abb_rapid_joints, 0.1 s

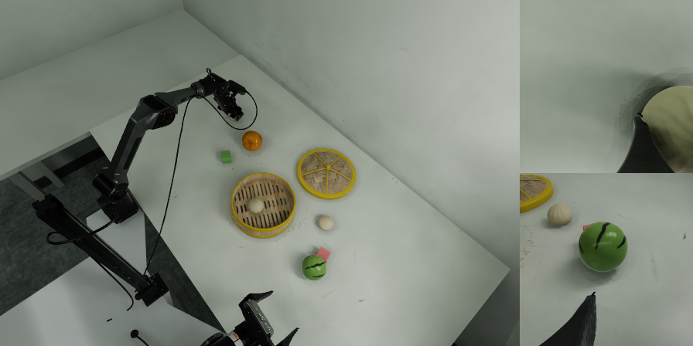R joints -4 1 3 2 23 0, 172 -311 127, 92 -7 -38, -9 -100 -3, 100. L joints 11 139 -117 0 54 1, 546 398 18, 29 6 -95, 16 -99 -1, 44. Camera 45 -385 977, 35 42 -84, 77 -64 0
T_ROB_R: MoveAbsJ [-4.4,0.8,3.1,1.7,23.2,-0.1], vmax, fine, tool0;
T_ROB_R: g_MoveTo 99.6;
T_ROB_L: MoveAbsJ [10.8,139.2,-117.2,-0.4,54.0,1.0], vmax, fine, tool0;
T_ROB_L: g_MoveTo 43.7;

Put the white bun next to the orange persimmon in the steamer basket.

T_ROB_L: MoveAbsJ [10.7,137.3,-116.2,-0.4,55.0,0.9], vmax, fine, tool0;
T_ROB_L: g_MoveTo 43.1;
